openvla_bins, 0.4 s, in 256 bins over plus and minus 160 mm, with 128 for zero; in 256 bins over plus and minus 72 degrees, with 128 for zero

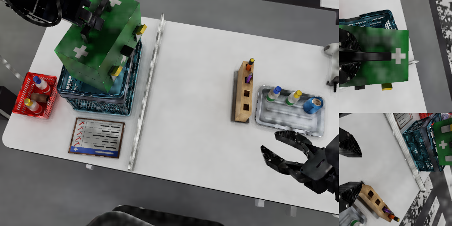R 262 79 704, -52 -35 78, 75 -63 22, 44. L -183 -219 670, 16 -5 99, 90 41 -13, 16. Camera 913, 0 -33 -94

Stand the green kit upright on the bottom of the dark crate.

128 128 128 128 128 128 114 90 110 133 128 118 102 0
